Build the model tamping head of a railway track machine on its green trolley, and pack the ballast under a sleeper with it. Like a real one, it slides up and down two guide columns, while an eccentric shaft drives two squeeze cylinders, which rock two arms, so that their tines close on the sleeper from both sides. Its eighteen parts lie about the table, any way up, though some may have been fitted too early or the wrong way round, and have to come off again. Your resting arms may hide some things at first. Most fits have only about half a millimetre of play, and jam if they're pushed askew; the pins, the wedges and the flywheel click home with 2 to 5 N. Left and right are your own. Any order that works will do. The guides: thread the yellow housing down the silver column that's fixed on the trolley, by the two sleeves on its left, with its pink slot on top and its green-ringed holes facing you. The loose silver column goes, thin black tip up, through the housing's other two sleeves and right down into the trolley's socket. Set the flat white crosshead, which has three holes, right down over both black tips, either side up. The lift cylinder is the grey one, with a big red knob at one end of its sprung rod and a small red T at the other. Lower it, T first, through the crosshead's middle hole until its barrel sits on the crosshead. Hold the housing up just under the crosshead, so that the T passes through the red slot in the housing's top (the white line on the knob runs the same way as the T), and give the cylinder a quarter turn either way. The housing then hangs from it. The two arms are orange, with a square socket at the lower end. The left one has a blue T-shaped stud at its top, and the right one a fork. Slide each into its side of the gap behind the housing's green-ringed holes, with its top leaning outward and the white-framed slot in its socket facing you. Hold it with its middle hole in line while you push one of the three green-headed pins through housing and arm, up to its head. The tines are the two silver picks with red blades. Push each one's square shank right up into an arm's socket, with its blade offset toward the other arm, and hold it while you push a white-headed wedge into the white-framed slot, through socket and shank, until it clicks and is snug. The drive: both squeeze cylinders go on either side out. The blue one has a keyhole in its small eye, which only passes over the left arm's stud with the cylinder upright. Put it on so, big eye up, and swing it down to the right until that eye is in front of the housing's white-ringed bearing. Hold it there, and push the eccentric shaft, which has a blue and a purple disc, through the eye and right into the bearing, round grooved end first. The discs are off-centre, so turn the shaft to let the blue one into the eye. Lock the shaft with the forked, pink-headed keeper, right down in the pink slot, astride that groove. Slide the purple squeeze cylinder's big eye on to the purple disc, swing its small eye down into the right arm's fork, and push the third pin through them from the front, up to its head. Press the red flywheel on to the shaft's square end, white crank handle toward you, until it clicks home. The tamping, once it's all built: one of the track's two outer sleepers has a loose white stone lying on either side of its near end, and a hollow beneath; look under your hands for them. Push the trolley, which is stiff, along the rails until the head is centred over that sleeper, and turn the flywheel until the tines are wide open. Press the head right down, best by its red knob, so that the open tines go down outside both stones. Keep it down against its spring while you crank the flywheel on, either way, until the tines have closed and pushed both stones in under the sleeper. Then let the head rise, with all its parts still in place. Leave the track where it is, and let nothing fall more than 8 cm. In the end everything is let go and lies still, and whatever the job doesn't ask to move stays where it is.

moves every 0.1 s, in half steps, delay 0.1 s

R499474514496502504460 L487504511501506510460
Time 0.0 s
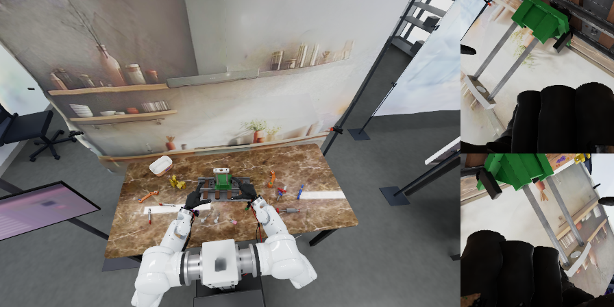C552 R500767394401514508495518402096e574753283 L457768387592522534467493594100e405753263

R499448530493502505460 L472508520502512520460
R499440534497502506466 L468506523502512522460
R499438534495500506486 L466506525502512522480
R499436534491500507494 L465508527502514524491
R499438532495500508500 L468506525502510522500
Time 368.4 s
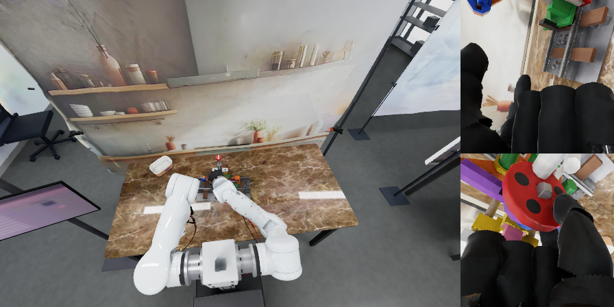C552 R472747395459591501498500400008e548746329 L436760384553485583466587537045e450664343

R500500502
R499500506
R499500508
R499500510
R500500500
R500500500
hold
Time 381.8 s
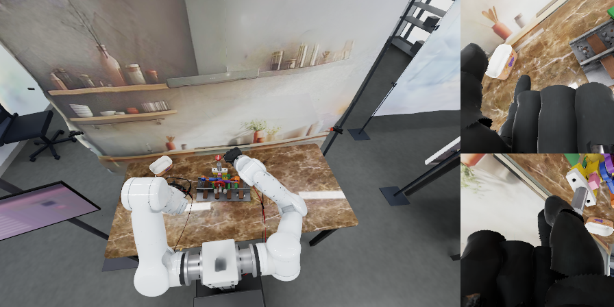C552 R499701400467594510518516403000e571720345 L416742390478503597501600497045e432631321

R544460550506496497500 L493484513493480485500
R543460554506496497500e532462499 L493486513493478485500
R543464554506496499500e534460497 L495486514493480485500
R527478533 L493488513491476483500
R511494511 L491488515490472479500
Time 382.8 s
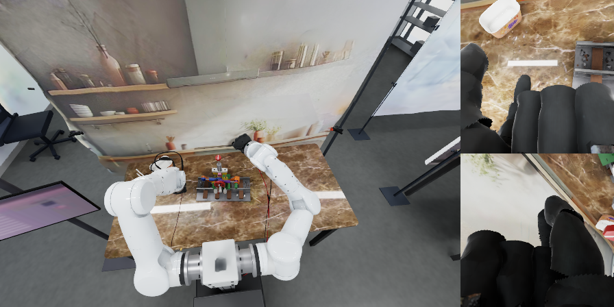C552 R510692413469594513523521405000e581709345 L412737395443535574537592486045e423629317

L498498518486470477500
L499498516486470479500
Re512486497 L499500516488470479500
Re514484495 L501502516488470477500
L501504516486470477500
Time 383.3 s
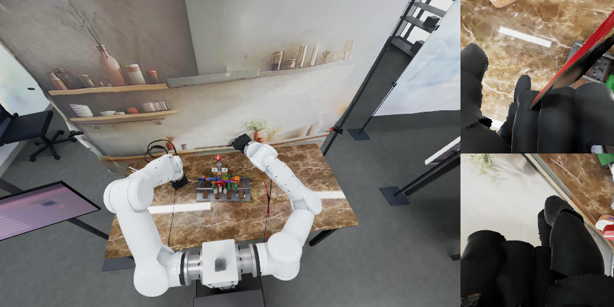C552 R510692413469594513523521405000e582708344 L412737398434555551558580487045e418633321

L502504518486470477500
L505506516486470477500
L507508517488472479500
L507510515490474481500
L505510510493482485500
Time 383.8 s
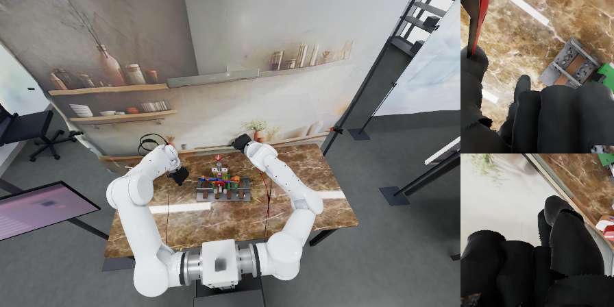C552 R510692413469594513523521405000e583707344 L413737401437573526575566496045e415639327

Re510488497 L505510509493484487500
Re510486497 L507510509491480485500
L507510511491480485500
L503508506495488491500
L502506504
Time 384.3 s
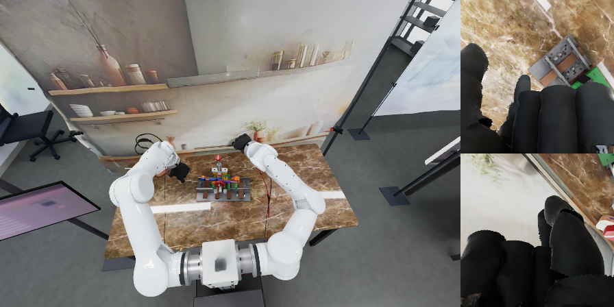C552 R510692413469594513523521405000e584705344 L415739403443582512582557504045e412645331

hold
Le490504499
Le490502499
hold
L506508505497488490500
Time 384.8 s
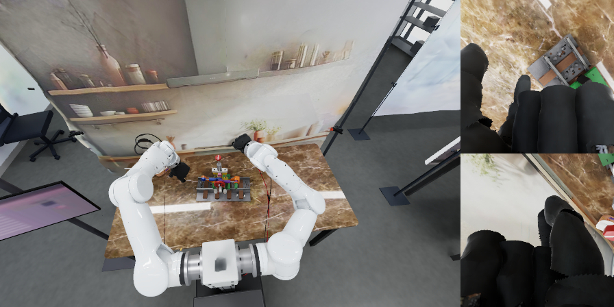C552 R510692413469594513523521405000e584705344 L415739404444582511583556505045e411646332

L511512509492476481500
L513516513488470477500
L515518515488470477500
L515518515488470477500
L515518513488468475500
